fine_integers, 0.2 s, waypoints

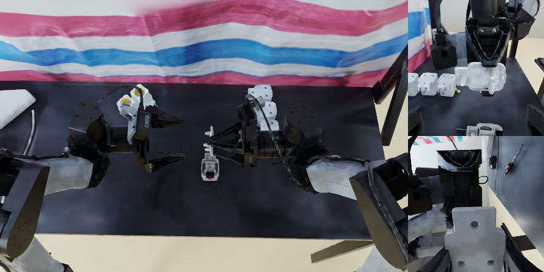R 293 -9 150, 1 100 -9, -7 -9 -99, 41. L 306 69 155, 5 -100 -5, -100 -5 7, 81. Camera 1 -8 877, 39 3 -92, 2 -100 -2
29302,-907,15007,-16592,676,499,4126,30616,6887,15512,13161,-11665,11650,8103

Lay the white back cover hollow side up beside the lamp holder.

29370,-1200,16602,-15808,121,75,3672,30972,5992,16180,12655,-11833,12031,8118
